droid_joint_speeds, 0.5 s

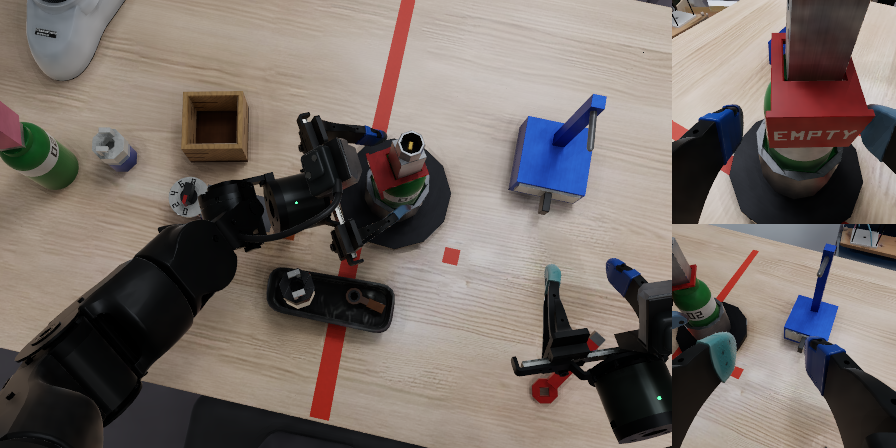R joints -42 68 -7 116 47 -10 18, 245 -188 211, 83 30 -47, 33 -94 0, 47. L joints -29 -12 45 43 0 -29 -32, 335 -9 100, 49 -82 -31, -86 -51 -1, 72. Camera 128 11 821, 19 4 -98, 19 -98 0

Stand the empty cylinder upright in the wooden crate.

[0.00, 0.00, 0.00, 0.00, 0.00, 0.00, 0.00, 0.49, -0.04, 0.04, 0.02, -0.09, 0.04, 0.00, -0.07, 0.86]
